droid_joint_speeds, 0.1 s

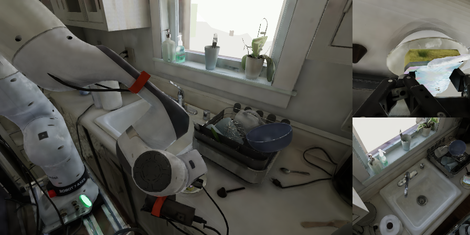R joints -6 -10 -57 -150 44 136 -121, 294 -319 75, 55 26 -80, -41 91 2, 53. Camera 2 -584 589, 57 61 -55, 72 -69 -1

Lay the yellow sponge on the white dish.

[0.05, 0.10, -0.05, 0.01, 0.14, -0.02, -0.13, 0.86]
